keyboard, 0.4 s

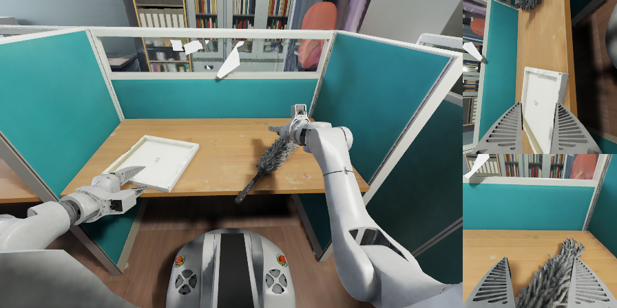R 247 430 742, 0 44 90, 100 -3 1, 119. L -297 469 449, 20 46 87, 1 88 -47, 63. Base. Camera 561, 1 62 78, 100 -2 0

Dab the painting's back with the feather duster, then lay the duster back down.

R> d15 r74 s26 i6 j1 L> d87 f1 w9 k3 q2 l16 z2
